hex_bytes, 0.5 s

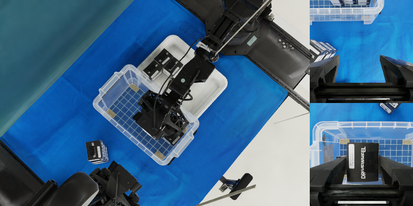R -1 1013 137, -31 88 -36, -76 0 65, 48. L -88 961 -28, 33 87 37, 75 0 -66, 69. Camera 1230, 0 98 20, 100 0 0

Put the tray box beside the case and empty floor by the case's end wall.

732805AA98017F4804649800800800800800800000
